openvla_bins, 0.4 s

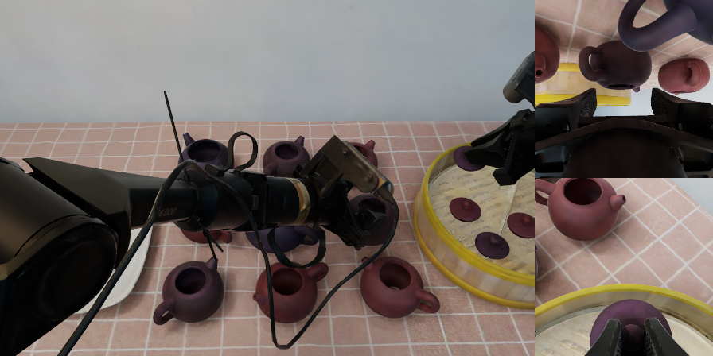R 293 -37 616, -46 11 88, 64 -64 42, 12. L 132 36 627, 74 5 67, -50 -63 59, 64. Camera 554, -1 -69 -73

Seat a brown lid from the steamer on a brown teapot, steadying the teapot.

97 132 130 121 103 81 18 128 128 128 128 128 128 163
